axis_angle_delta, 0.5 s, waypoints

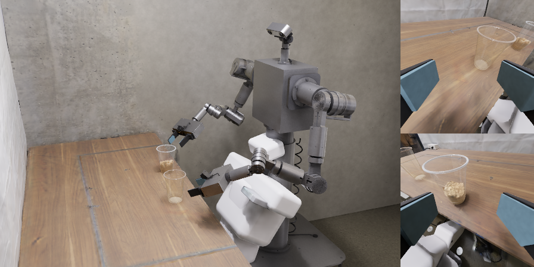R 462 -242 114, 77 43 -48, 45 -89 -6, 77. L 536 278 119, 64 -61 -47, -65 -75 9, 77. Camera 1027 1679 890, -32 -88 -34, -94 34 0

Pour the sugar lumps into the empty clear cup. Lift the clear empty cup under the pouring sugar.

right position: -1.2 4.0 0.3; rotation: 0.26 -0.90 0.35 15.1; gripper: 7.6
left position: -1.7 -2.9 -0.2; rotation: -0.36 -0.78 -0.51 16.6; gripper: 7.5
